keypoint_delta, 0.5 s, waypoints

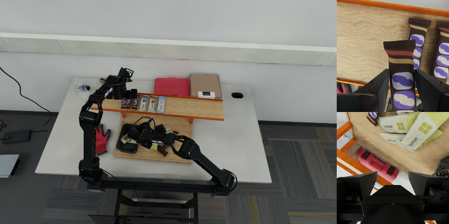R -59 1051 481, 25 67 70, -85 49 -17, 63. L -265 969 664, -7 97 24, 100 5 7, 28. Camera 1213, 2 86 50, 100 -3 0

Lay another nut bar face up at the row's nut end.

R501516494506528474482504494 L463531531510492514542496530
